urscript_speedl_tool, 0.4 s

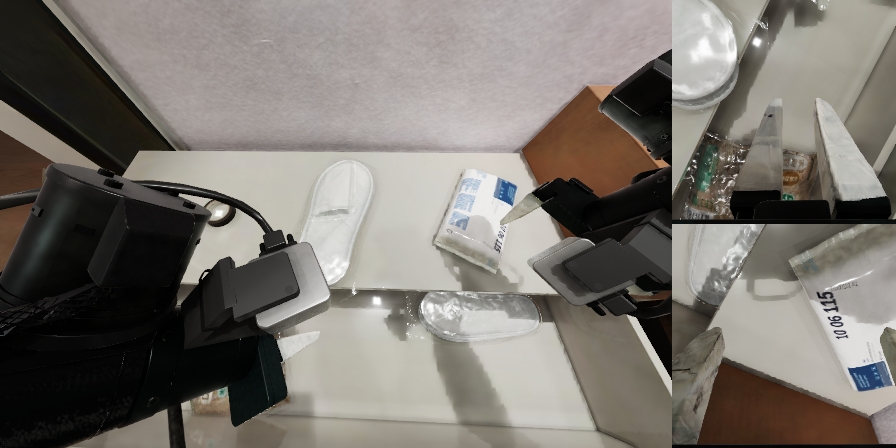R 274 268 93, -1 100 4, -53 -4 84, 101. L -42 255 -1, 54 83 12, 42 -14 -90, 21. Camera 359, -2 89 45, 100 3 0

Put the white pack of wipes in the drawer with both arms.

speedl(in_tool([-0.097, 0.119, 0.003, -0.29, 0.18, -1.03]), a=5) # right
rq_move(0) # right
speedl(in_tool([0.112, -0.053, 0.056, -0.08, 0.43, 0.55]), a=5) # left
rq_move(199) # left
